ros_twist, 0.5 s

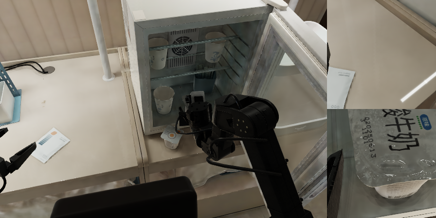R 501 -235 89, 93 -11 -35, -11 -99 0, 70. L 344 256 260, 78 -59 -20, -60 -80 0, 91. Camera -50 -19 731, 66 -14 -74, -20 -98 0

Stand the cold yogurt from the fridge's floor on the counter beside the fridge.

right_twist: {linear: {x: 0.002, y: 0.001, z: -0.001}, angular: {x: 0.00, y: 0.00, z: 0.01}}
right_gripper: {position: 0.035}
left_twist: {linear: {x: 0.000, y: 0.000, z: 0.000}, angular: {x: 0.00, y: 0.00, z: 0.00}}
left_gripper: {position: 0.091}
